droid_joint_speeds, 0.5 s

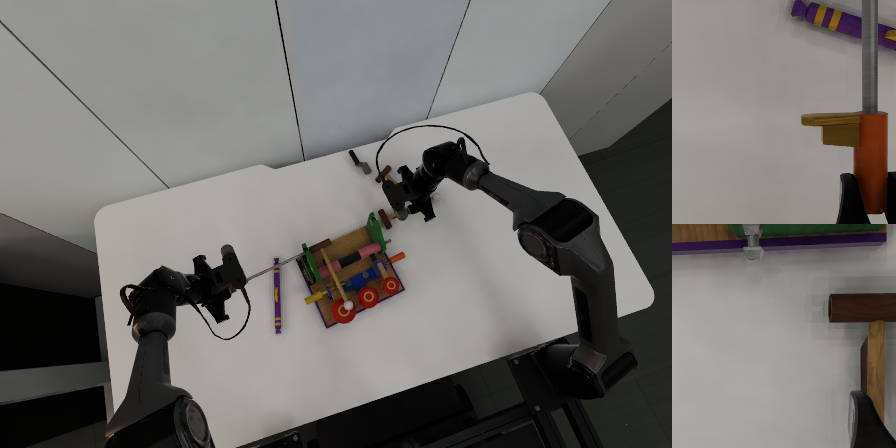R joints 8 143 -104 12 58 -88, 444 -151 60, -2 22 -97, 100 9 0, 32. L joints 2 118 -72 -18 50 103, 381 308 100, 7 -26 -96, -99 -11 -5, 15. Camera 197 119 916, 29 -10 -95, -33 -94 0

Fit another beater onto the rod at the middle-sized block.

[0.01, 0.04, 0.03, 0.01, -0.07, -0.01, 0.68, 0.00, 0.00, 0.00, 0.00, 0.00, 0.00, 1.00]
